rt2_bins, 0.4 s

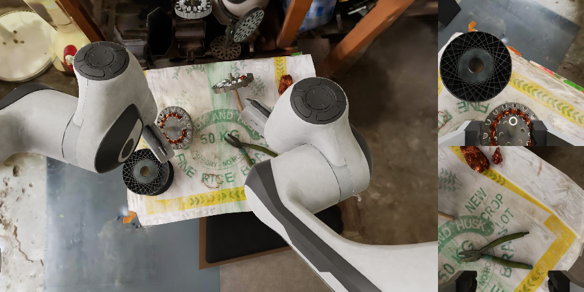R 546 -134 162, 2 -3 -100, -68 -73 0, 61. L 584 169 165, -6 6 -100, 80 60 -1, 41. Camera 415 3 753, 21 0 -98, -2 -100 0

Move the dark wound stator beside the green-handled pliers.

0 151 58 156 128 128 153 50 136 111 117 132 131 127 111
